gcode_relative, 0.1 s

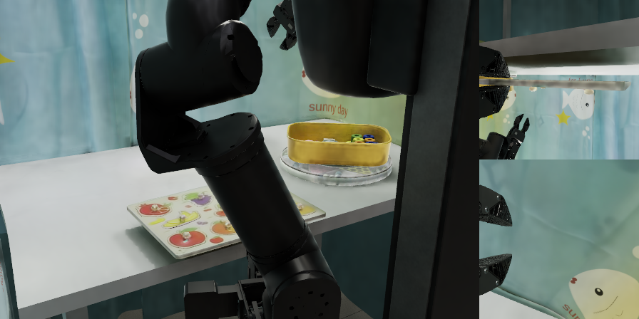R 593 -217 273, 79 -24 -57, -62 -36 -70, 37. L 25 224 40, 94 -35 0, 0 0 100, 7. Camera -656 650 465, 81 -48 -34, -51 -86 0

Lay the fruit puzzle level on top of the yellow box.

T1 G91 G1 X0.0 Y0.0 Z0.0 A0.0 B0.0 C0.0 S38.1
T2 G91 G1 X5.1 Y-9.7 Z9.5 A-0.1 B-0.1 C-0.7 S0.0
